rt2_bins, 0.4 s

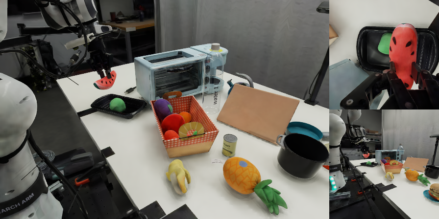R 372 445 158, 8 -27 -96, -51 82 -27, 33. Camera 104 -456 497, 46 74 -50, 84 -55 -4

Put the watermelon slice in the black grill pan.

0 125 136 121 129 128 128 254
